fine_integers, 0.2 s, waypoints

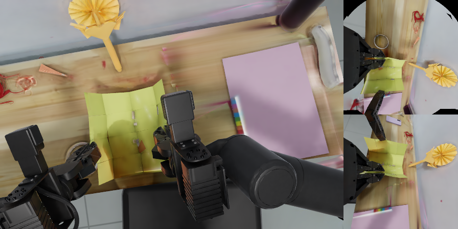R 317 54 156, 32 30 -90, 23 -95 -23, 9. L 280 219 160, 42 -9 -91, 24 -95 20, 9. Camera 301 5 852, 8 6 -100, 0 -100 -6
31709,5410,15642,-28098,-2755,-5117,857,28003,21935,16022,29005,4187,6132,860

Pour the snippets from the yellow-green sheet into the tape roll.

31890,8755,16734,-27768,-3230,-5516,0,27071,25257,16705,28786,4505,6619,0
